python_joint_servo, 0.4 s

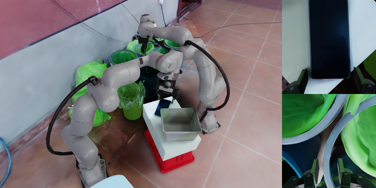R joints 18 34 -4 -66 8 95 -35, 675 -265 300, -9 9 -99, 75 -65 -13, 39. L joints -70 23 -12 -77 -7 82 146, 52 -115 340, -25 28 -93, 73 68 1, 88. Camera -581 374 1236, 62 -30 -72, -44 -90 0
right.servo_j([0.310, 0.591, -0.072, -1.149, 0.143, 1.662, -0.618])
right.gripper.move(0.039)
left.servo_j([-1.223, 0.398, -0.214, -1.349, -0.124, 1.430, 2.543])
left.gripper.move(0.088)

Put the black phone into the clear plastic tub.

right.servo_j([0.336, 0.555, -0.083, -1.247, 0.114, 1.740, -0.588])
right.gripper.move(0.040)
left.servo_j([-1.212, 0.398, -0.226, -1.353, -0.124, 1.435, 2.552])
